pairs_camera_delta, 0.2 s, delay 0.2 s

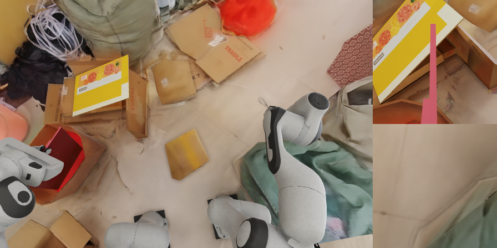R 431 12 947, 0 31 95, 86 49 -16, 0. L -501 92 736, 6 -25 97, 88 46 6, 6. Camera 1269, 0 -30 -95

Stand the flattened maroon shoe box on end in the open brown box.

L: position x=+26 y=+30 z=+46 rotation rx=+1.5 ry=-2.8 rz=+0.9 grip=-6
